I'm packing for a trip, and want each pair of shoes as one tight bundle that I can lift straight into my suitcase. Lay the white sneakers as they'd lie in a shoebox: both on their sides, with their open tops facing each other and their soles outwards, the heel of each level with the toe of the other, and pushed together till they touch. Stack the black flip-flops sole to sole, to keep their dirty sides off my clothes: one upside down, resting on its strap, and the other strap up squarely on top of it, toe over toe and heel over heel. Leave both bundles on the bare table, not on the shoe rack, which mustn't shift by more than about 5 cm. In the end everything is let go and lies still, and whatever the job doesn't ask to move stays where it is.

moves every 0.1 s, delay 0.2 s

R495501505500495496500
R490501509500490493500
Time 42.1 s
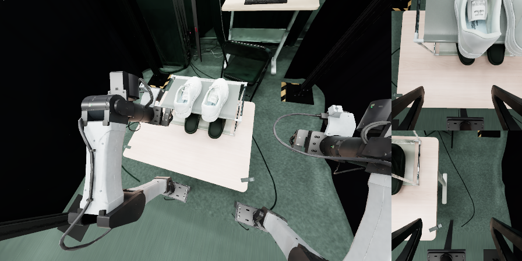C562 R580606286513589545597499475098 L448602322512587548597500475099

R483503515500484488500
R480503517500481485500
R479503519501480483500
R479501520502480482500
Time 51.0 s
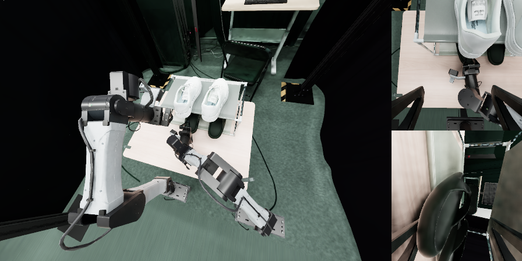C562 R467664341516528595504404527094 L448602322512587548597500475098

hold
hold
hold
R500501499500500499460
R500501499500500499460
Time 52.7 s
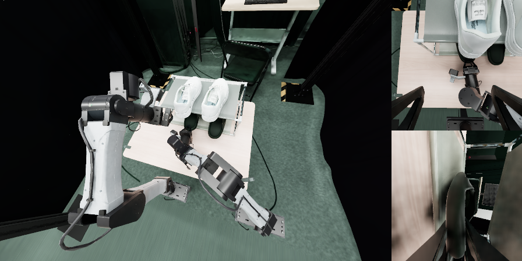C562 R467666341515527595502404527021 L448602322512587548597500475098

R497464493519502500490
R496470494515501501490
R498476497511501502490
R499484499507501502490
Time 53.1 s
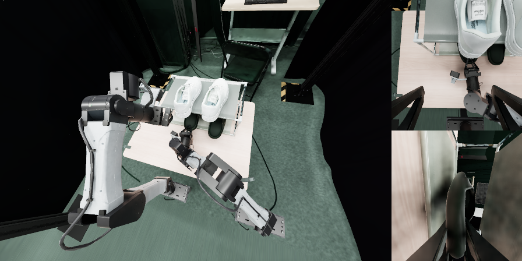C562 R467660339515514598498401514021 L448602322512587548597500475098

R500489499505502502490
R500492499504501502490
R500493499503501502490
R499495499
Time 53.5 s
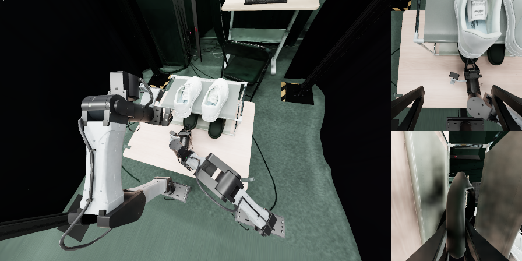C562 R467657339516510598499401510021 L448602322512587548597500475098

R499497499
R498498499
R498499499
hold
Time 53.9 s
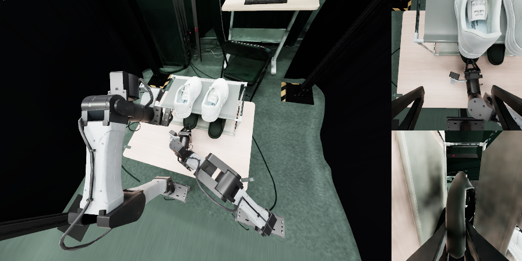C562 R467656339517509598500400509021 L448602322512587548597500475098

hold
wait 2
R501500496499498503490
R502500491499495507490
R504497481498491514490
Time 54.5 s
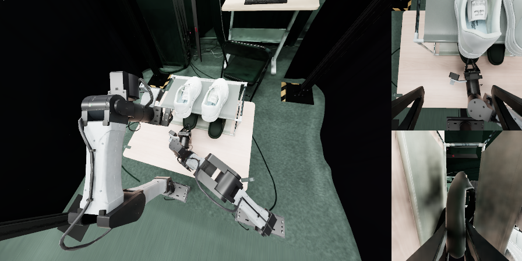C562 R468658338516510598500400510021 L448602322512587548597500475098

R503486475499487521490
R499469472501485529490
R496458472502484534490
R496459471502484535490
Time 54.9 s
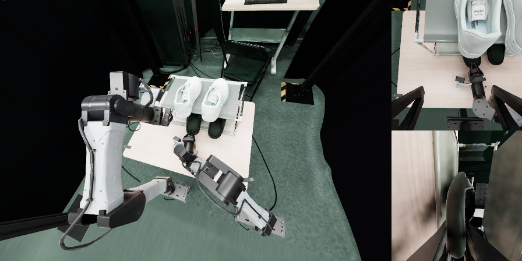C562 R472664330508518598505402517021 L448602322512587548597500475098

R497465469500484534490
R498470467498484533490
R498471466497484533490
R498469466497485534490
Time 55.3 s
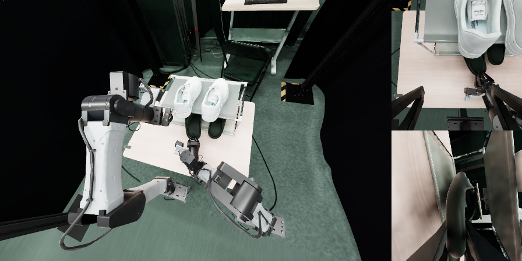C562 R475659318488521597530408524021 L448602322512587548597500475098

R498468467497485534490
R497468468497485534490
R496469469496485534490
R494470472495486534490
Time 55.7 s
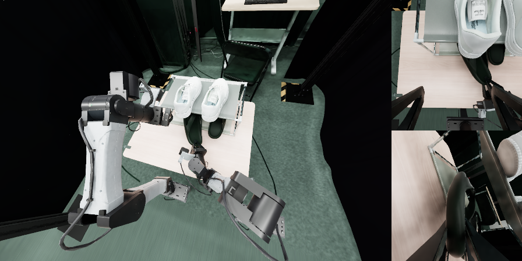C562 R478656308472523593549420534021 L448602322512587548597500475098

R492470474494486534490
R490470476493487534490
R489471478492487533490
R487472480491488533490
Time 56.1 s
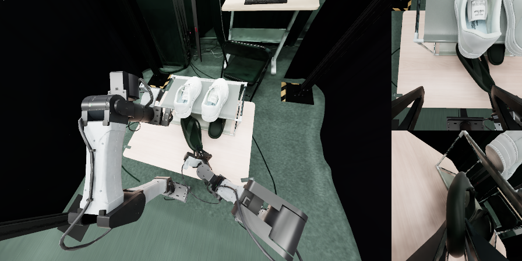C562 R478653300457521588563438546021 L448602322512587548597500475098

R486473482490489532490
R485475484489490532490
R485476485488490531490
R484476487487491531490
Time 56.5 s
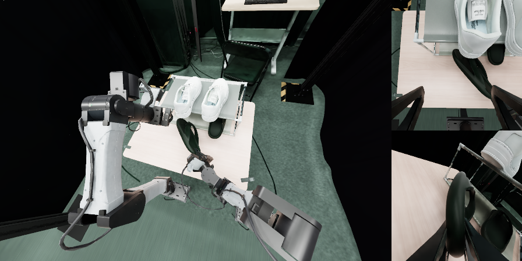C562 R476651296448520583572458555021 L448602322512587548597500475098

R483476489486491530490
R482476492485492530490
R481475494484492530490
R479474498484493529490
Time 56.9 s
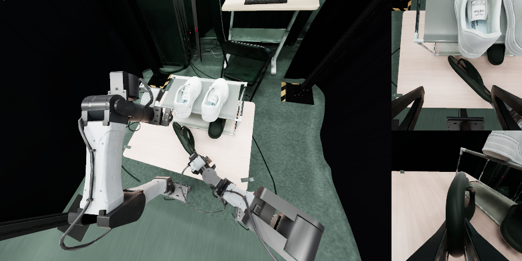C562 R472650293438520576576488564021 L448602322512587548597500475098

R476474501483494529490
R474476504482494528490
R475482505481495526490
R475489505479495524490
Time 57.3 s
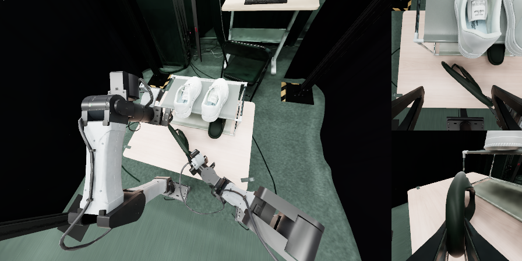C562 R467646292432515572573514566021 L448602322512587548597500475098

R476491506478496522490
R476491507478497522490
R475489508478497522490
R475490509478498522490
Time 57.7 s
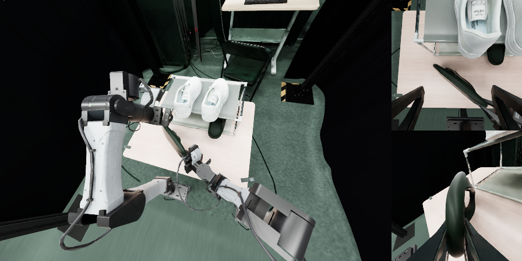C562 R460645294428515568567542562021 L448602322512587548597500475098

R475491509478498522490
R475492509478499522490
R475493509478499522490
R474493508478500522490
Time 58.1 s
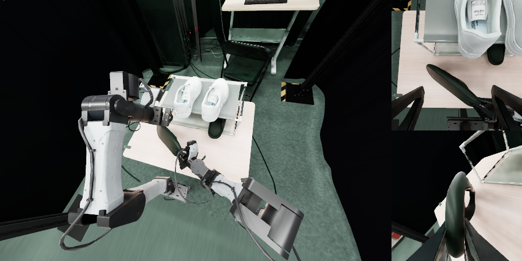C562 R453645298426515566556568547021 L448602322512587548597500475098

R472492507478500522490
R471493506478500522490
R471493506478500521490
R471496507478501521490
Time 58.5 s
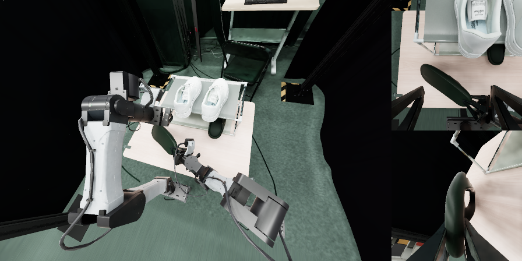C562 R445645301425515564542586529020 L448602322512587548597500475098

R471498508478501521490
R470500508478502521490
R471501509478503520490
R479498507484503516490
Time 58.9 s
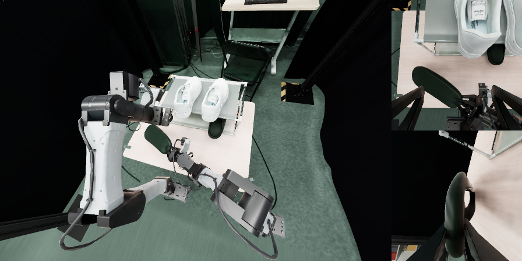C562 R438647303423514563527596511020 L448602322512587548597500475098

R482496507487502514490
R484496507489502513490
R483496508490502512490
R484496506491502511490
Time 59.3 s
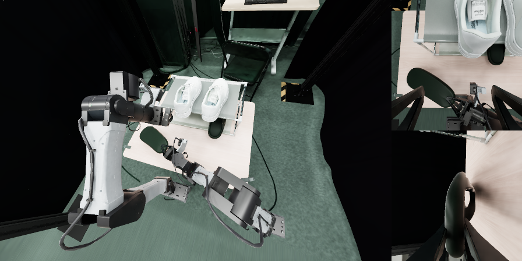C562 R432650305424515563515599495020 L448602322512587548597500475098

R487494504493501509490
R489493504495501508490
R489493504495501508490
R488494504496501508490
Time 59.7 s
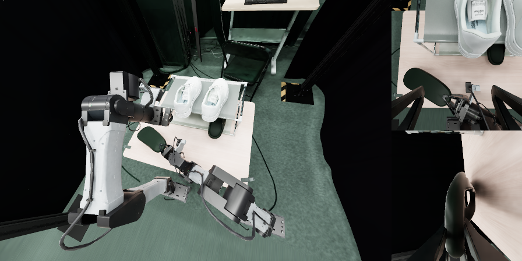C562 R428651306424514563507599487020 L448602322512587548597500475098

R488495504495500507490
R490493503497500506490
R493491503499500505490
R495490502500500504490
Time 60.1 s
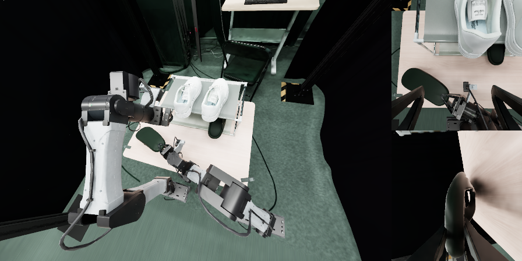C562 R426653307424514564503598481020 L448602322512587548597500475098

R495490501501499503490
R495490501501499503490
R495489501501499503490
R496491501
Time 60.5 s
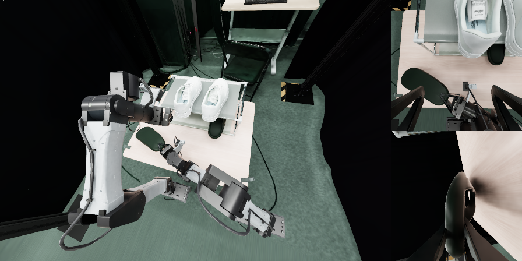C562 R426653307424514564501598480020 L448602322512587548597500475098

R497494500
R498497499
R499498499
R499498499
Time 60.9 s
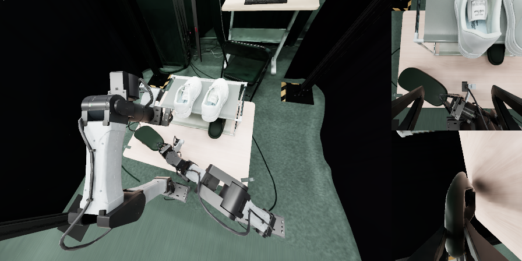C562 R425651307424512564500598481020 L448602322512587548597500475098

R499498499
R499498500
R499498500
R499498500
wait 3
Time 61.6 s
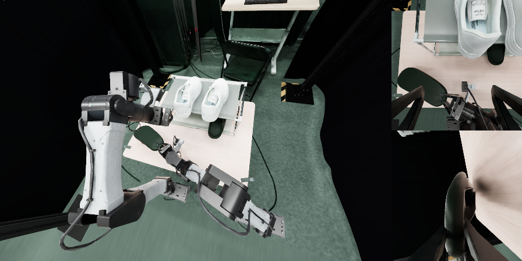C562 R425651307424512564499598481020 L448602322512587548597500475098

R500503500
R501507499
R501513499501500501490
R502519499502500501490
R502523499
R503523498502500501490
R503518498
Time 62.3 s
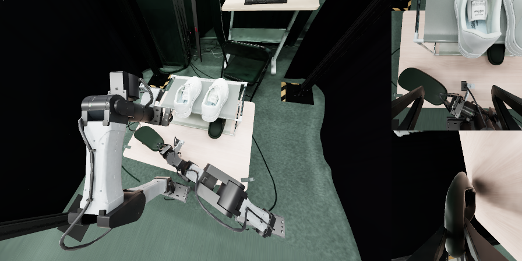C562 R425655307424510564498598482020 L448602322512587548597500475098

R503513497
R504511497
R504510498
R504510497499500497516
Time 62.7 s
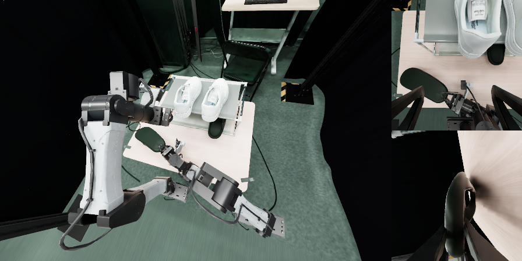C562 R425658307423507564495599484020 L448602322512587548597500475098

R505511497498500496516
R507513495495500492533
R508519494492500488521
R510522493489500484535
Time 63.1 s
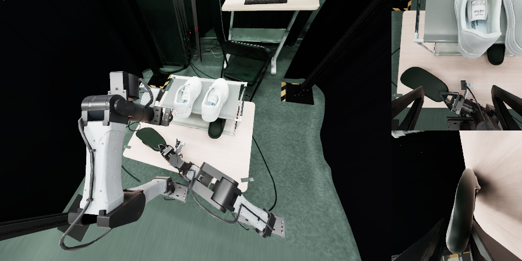C562 R425657307423506564494599484044 L448602322512587548597500475098

R511519492487500483524
R511514492488500484524
R512516492489500485512
R515520489491500487506
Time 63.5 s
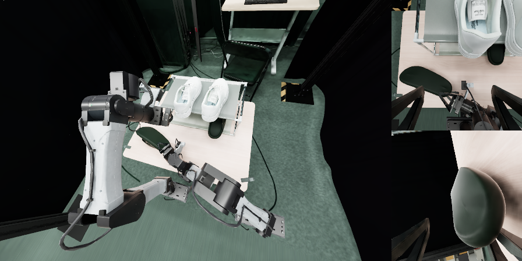C562 R425659307424518563504597477086 L448602322512587548597500475098

R518522487492500489500
R524520482493500490500
R527515479495501492500
R529510478496501494500
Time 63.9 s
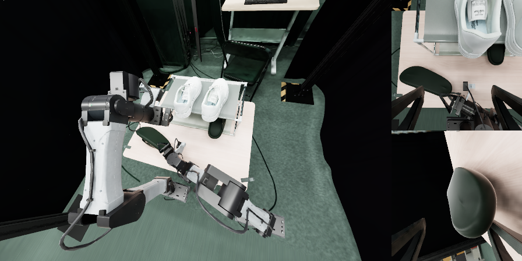C562 R429662303425525562509596473089 L448602322512587548597500475098

R529506478497501495500
R526499482497501495500
R524494486497501495500
R519486489495502493500
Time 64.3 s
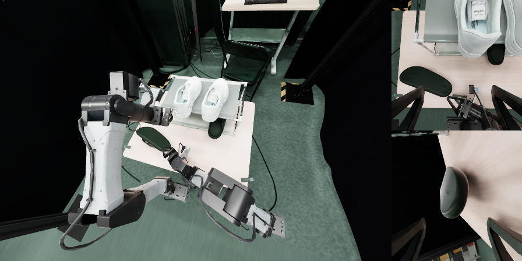C562 R435663297425528560512595471089 L448602322512587548597500475098

R518484490493502489500
R518485490490502485506
R520487490488502482506
R520489491486502480506
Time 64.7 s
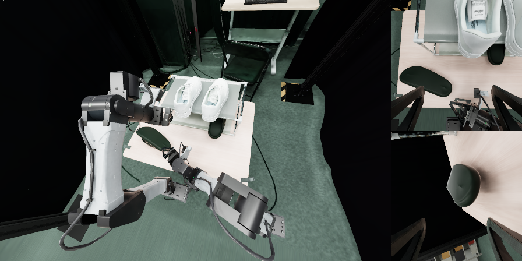C562 R437652295425529560512595470091 L448602322512587548597500475098

R522491489485502479500
R522505490487501481500
R521519490489501483500
R519529491491501485500
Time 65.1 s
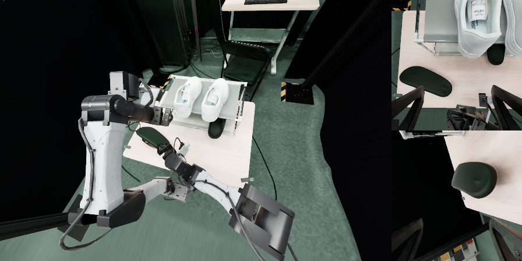C562 R438639294428539558519591463096 L448602322512587548597500475098

R517529493493501488500
R514521494494501490500
R513519495495501492500
R512517495496501493500
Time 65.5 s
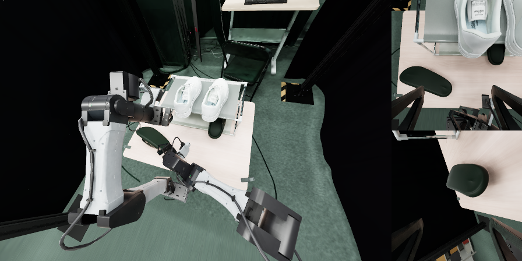C562 R439643293431545556525588460096 L448602322512587548597500475098

R510512497497501494500
R509508498498501496500
R506503499
R503499500
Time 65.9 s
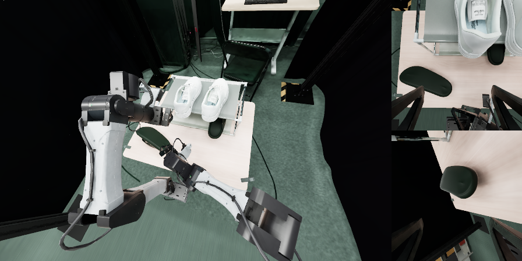C562 R441647292433551554529585457096 L448602322512587548597500475098

R501499501
R501499502
R501499502
hold
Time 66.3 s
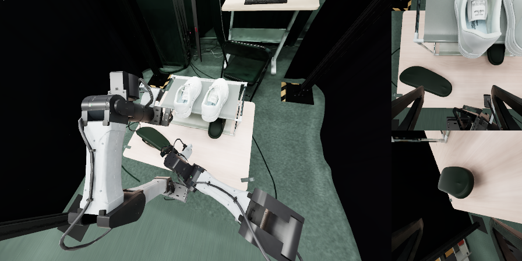C562 R442647292434551555530585456096 L448602322512587548597500475098

hold
R498501504500499499492
R496502507500498497492
R491504512499496495477
R486505518499494492481
R484511522498492489469
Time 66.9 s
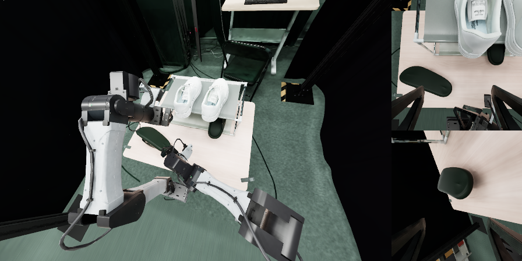C562 R441645294434552555531585457076 L448602322512587548597500475098

R485521521496490486479
R486527518495489484468
R486528517495488484479
R487527516495488484469
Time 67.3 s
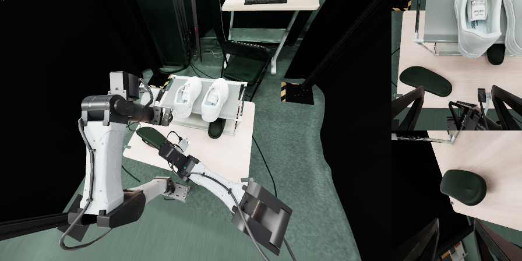C562 R436645302436557551540582458036 L448602322512587548597500475098

R488527516495488484479
R490529514495489486478
R491532511495491487489
R493537506495493490500
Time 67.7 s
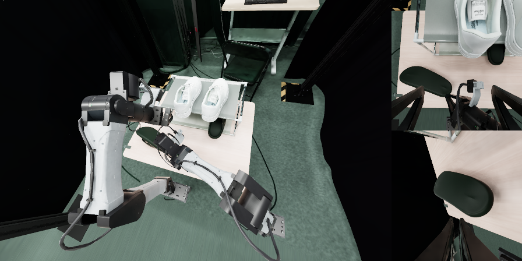C562 R432647309439565545551576461001 L448602322512587548597500475098

R494540505495494493500
R494539504496496495500
R493536507497497497500
R493529505498497498500
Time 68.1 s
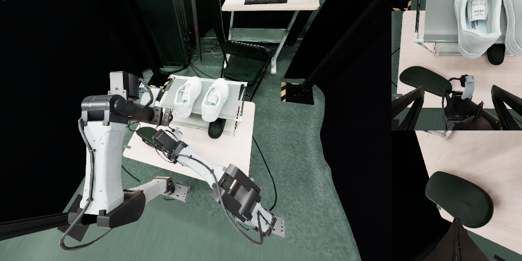C562 R431656310442570541558571460000 L448602322512587548597500475098

R492522503500497500500
R492518501
R493519499
R495525495
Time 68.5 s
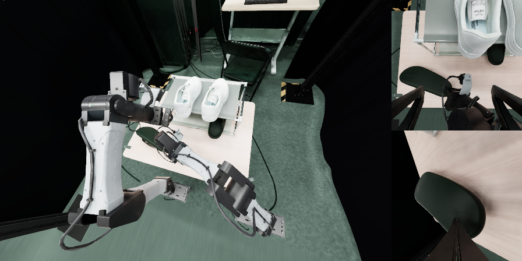C562 R430659310442570541558571460000 L448602322512587548597500475098

R497528493498498498500
R497524495498498498500
R496523495
R495524494
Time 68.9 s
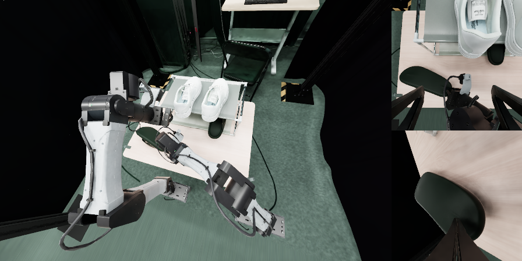C562 R431661310442570541558571460000 L448602322512587548597500475098

R496526493
R495527492498498498500
R495528491
R495526493
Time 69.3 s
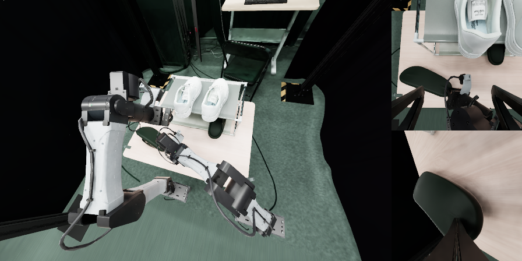C562 R431662309441570541558571460000 L448602322512587548597500475098

R496524494
R497522496
R497521496
R497521496
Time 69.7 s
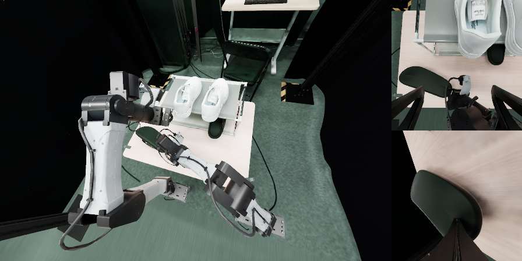C562 R430664308441570541558572461000 L448602322512587548597500475098

R497521496
R498519496
R499513497
R499503499
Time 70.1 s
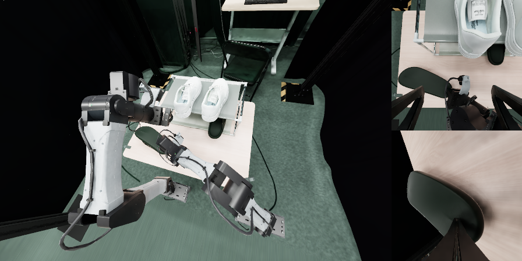C562 R430668307442571539559570460000 L448602322512587548597500475098

R499498500
R499497500
R499498500
R500498500
R499498500
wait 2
R500498500
R500498500
hold
R500496500
R500492500
R500489500
R500486500
R502483499
R503479497
R507471495
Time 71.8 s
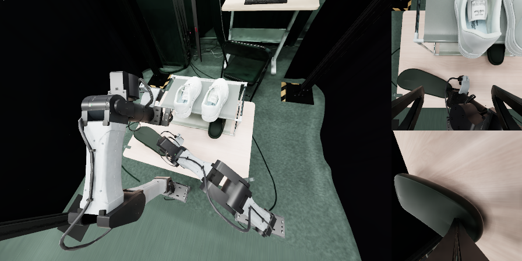C562 R430670307443573538560569459000 L448602322512587548597500475098

R512463493
R524461494505500499514
R535465496508500495508
R545478502512500490514
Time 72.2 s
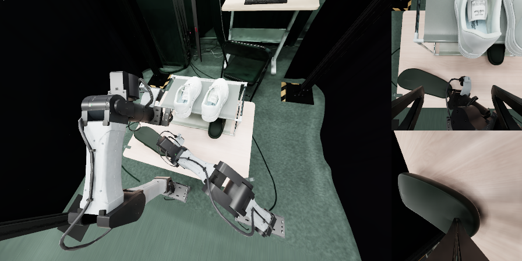C562 R434663305443572539560569460006 L448602322512587548597500475098

R550487509516500485507
R542493512514500486506
R544493516516501485512
R546491515518502484512
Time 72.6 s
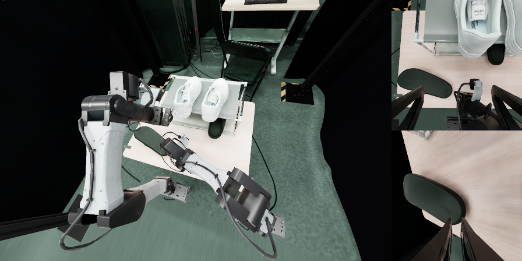C562 R444662303450574544568566467016 L448602322512587548597500475098

R540489512516502487506
R541486513517502486511
R543485515519502485511
R538486513516502487507
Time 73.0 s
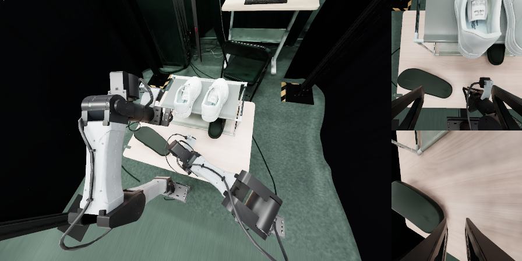C562 R455664304461575553577558474031 L448602322512587548597500475098

R541487513516503485512
R543486513518503483511
R537487511515503486506
R540487512515504484512
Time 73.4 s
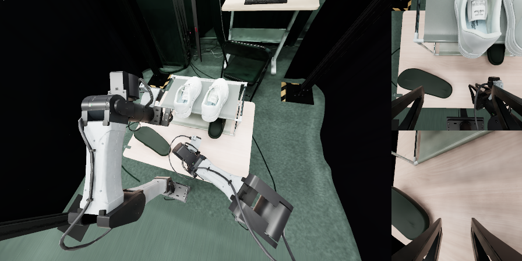C562 R468665305474573563586547482048 L448602322512587548597500475098

R542486515516504483512
R551489515517505479519
R555490516518506477513
R540487515515505483507
